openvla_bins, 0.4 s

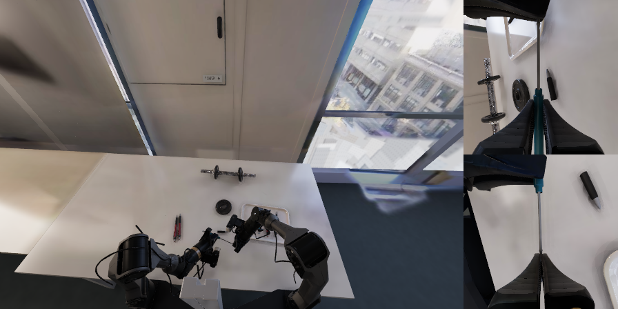R 17 417 832, -44 77 46, 35 -33 88, 1. L -80 394 854, 49 -10 87, -22 95 23, 9. Camera 952, 1 -71 -71

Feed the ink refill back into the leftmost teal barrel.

128 128 128 128 128 128 0 128 128 128 129 127 129 0
